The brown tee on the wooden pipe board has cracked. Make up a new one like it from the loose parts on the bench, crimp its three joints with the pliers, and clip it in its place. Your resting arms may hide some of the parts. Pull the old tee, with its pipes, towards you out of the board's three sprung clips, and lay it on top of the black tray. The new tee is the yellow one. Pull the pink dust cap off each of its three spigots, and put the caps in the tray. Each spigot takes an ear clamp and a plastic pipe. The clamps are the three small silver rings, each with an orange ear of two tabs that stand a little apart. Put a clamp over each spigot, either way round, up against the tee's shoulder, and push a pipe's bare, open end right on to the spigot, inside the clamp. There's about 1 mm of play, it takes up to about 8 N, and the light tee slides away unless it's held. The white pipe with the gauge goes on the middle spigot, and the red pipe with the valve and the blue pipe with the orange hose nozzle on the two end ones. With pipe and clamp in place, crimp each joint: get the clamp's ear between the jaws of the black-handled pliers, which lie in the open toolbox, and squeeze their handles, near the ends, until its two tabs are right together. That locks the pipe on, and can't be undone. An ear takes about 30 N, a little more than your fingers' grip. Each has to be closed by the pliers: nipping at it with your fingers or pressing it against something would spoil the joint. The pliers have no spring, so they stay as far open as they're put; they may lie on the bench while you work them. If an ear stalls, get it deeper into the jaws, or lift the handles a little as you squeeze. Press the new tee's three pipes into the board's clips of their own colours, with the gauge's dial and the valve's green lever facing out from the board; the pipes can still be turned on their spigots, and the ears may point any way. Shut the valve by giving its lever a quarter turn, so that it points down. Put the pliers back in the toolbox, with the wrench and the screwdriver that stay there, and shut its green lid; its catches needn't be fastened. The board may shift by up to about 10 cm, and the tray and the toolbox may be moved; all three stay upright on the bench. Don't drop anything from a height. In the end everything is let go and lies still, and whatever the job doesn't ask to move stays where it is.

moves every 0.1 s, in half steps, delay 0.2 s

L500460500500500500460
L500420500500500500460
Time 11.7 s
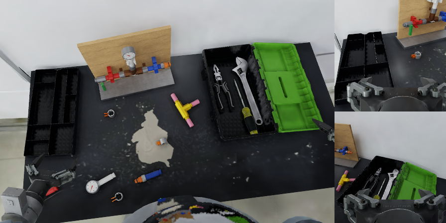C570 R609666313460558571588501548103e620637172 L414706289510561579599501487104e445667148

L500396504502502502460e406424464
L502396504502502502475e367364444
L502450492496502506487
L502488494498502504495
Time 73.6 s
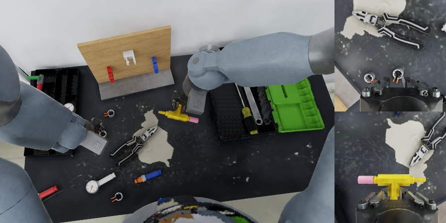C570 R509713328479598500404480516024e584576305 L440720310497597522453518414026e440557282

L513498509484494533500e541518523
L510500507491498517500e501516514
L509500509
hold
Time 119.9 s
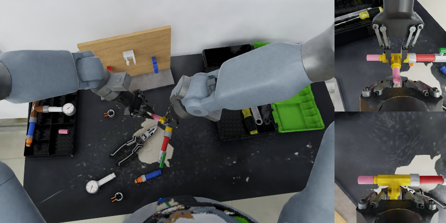C570 R497712318469595508474499403024e579572304 L488707320556582485474500403015e417574285

R506502498 L429482514
L451490509
L454500497502496506490
L443510482501494508490
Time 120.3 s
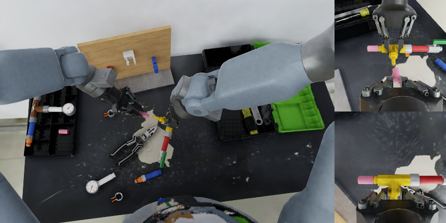C570 R497712318470595508474499403024e579572304 L478705322556582485474500403015e412573281

L429514478500492508490
L455510481498496504490
L457508485500496504490
L443510478502494506490
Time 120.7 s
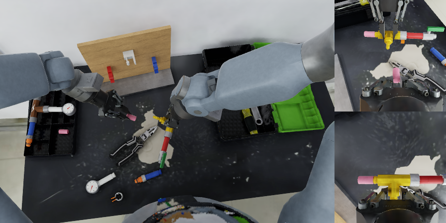C570 R497712318470595508474499403024e579572304 L467706319552584487478499402015e408571277

L430514474501492508490
L457510481500494504490
L459510483500494504490
L443512480500494506490
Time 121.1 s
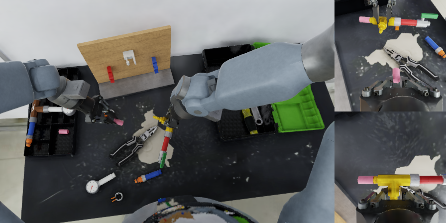C570 R497712318470595508474499403024e579572304 L456709315549586490482499402015e404570273

L430514474500492506490
L457508483500494504490
L457510483500494504490
L445512481502494506490
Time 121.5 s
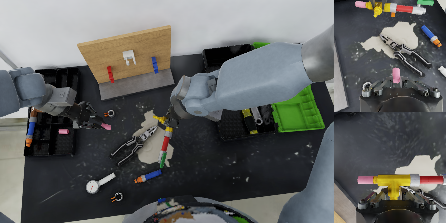C570 R497712318470595508474499403024e579572304 L444711311546588492487498401015e399569268

L430516474502492506490
L457508483502496504490
L457508485500494504490
L445510481502494506490
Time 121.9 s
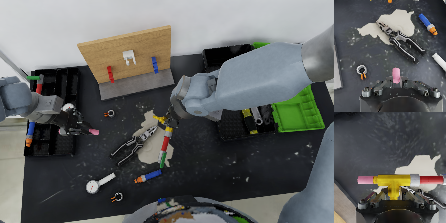C570 R497712318470595508474499403024e579572304 L433714307543590494491498400015e396569264

L429516476502492506490
L457508485500494504490
L455510487502494504490
L441512484504494506490
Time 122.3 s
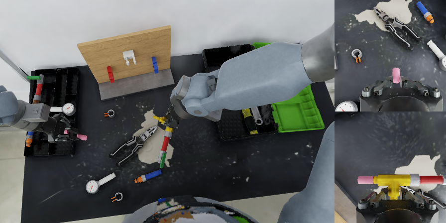C570 R497712318470595508474499403024e579572304 L423716303540591496495498400015e393569260

L427516475502490506490
L455508489502494504490
L460516492502494504490
L460522492502496504490
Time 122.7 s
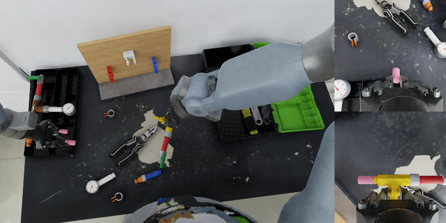C570 R497712318470595508474499403024e579572304 L412719300537593499499499400015e390570257

L457526485500494504490
L467522490
L480512495
L488514499
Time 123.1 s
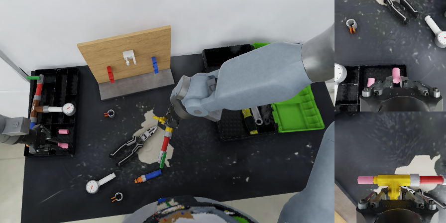C570 R497712318470595508474499403024e579572304 L405723298535594501502500400015e388572256

L494518502
L496520500
L498516502
L496512502502498502490
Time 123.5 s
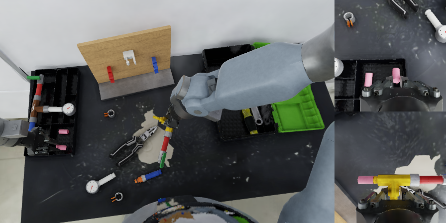C570 R497712318470595508474499403024e579572304 L403726297535594501503500400015e387575256

L496512502
L500512498
L500514496
L498508502
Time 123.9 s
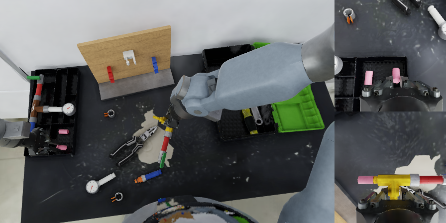C570 R497712318470595508474499403024e579572304 L402729297534594501503500400015e387576257

L498504502
hold
hold
hold
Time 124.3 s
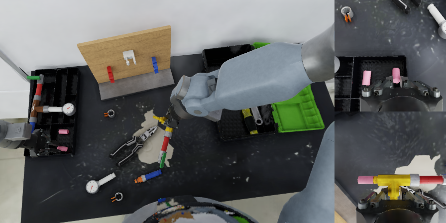C570 R497712318470595508474499403024e579572304 L402730297534594501503500400015e386577258

L500500502500500500514
L500500502500500500511
L498500502500500500509
hold
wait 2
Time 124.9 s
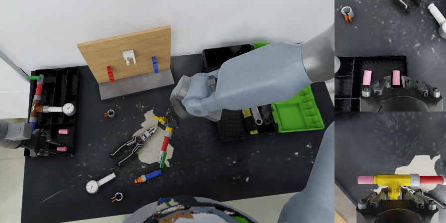C570 R497712318470595508474499403024e579572304 L402730297534594502503500400025e387576258

hold
L511462509498500504500
L523424519498498508500
L544436537499498512500
L556474536497496516500
L562490534495496516500
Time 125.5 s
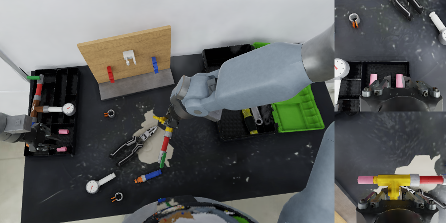C570 R497712318470595508474499403024e579572304 L405722301530595501505500400025e391571258

L562494536497496516500
L560498538497496518500
L560500536497496518500
L560500538497496518500
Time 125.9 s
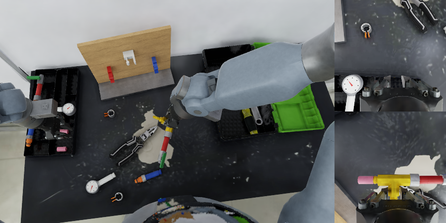C570 R497712318470595508474499403024e579572304 L416719309518598500510498401025e401565266

L560500538497496518500
L558500540497496516500
L553500543499494518500
L553498545499494520500
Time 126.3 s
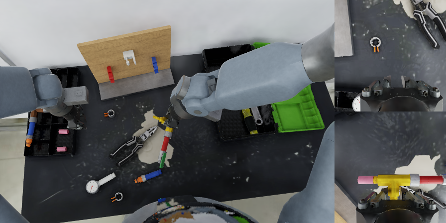C570 R497712318470595508474499403024e579572304 L428719317505600498515497401025e414564276

L554498541499498516500
L530498528499498510500e515514519
L523500521500498508500e505516512
L525500522501496508500
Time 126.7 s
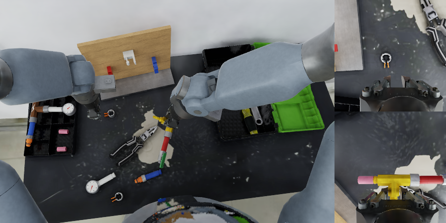C570 R497712318470595508474499403024e579572304 L438718325493600497518498402025e426565284

L529500522501498508500
L519500519500498508500
L515500515500498506500
L513498513
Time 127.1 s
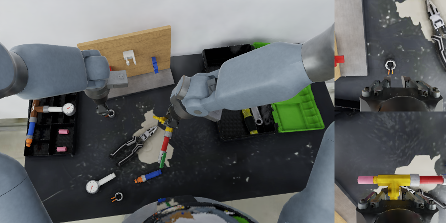C570 R497712318470595508474499403024e579572304 L443718329487599496521499402025e429568287

L509498511500500504500
L509500509
L511500509500500504500e506508506
L507500508
